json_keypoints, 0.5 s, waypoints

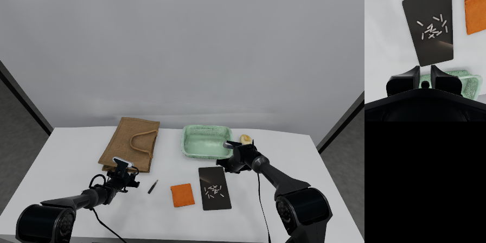R 344 -191 195, 21 9 -97, 11 99 12, 16. L 330 257 172, 74 -13 -66, 30 94 14, 35. Camera -89 -12 989, 67 4 -74, 4 -100 -2
{"right": {"points": [319.0, -202.2, 311.9, 342.3, -208.9, 193.0, 346.2, -173.6, 197.2]}, "left": {"points": [241.4, 273.1, 251.3, 337.8, 283.2, 175.6, 321.7, 231.6, 167.8]}}

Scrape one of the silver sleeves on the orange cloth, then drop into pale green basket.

{"right": {"points": [363.1, -166.8, 166.1, 360.5, -183.0, 45.9, 367.0, -148.9, 46.2]}, "left": {"points": [228.6, 251.0, 122.1, 319.9, 235.3, 41.2, 296.2, 187.4, 41.4]}}
